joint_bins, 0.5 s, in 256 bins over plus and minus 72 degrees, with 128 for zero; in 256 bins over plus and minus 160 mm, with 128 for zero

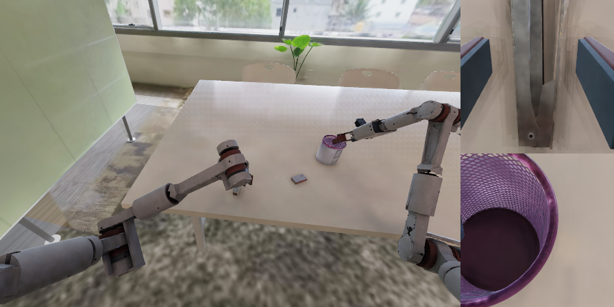R joints 145 -72 -78 -80 21 101 -22, 759 -458 93, 63 13 -76, 20 -98 0, 77. L joints -130 -105 157 -94 -7 107 -60, 601 -28 26, 48 -10 -87, -21 -98 0, 47. Torso joints 633. Base. Head 0 40. Camera 111 1 569, 77 -1 -64, -1 -100 0

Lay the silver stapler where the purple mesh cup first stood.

128 128 128 128 128 128 128 255 129 128 128 128 129 127 128 146 128 128 128 128 128 128
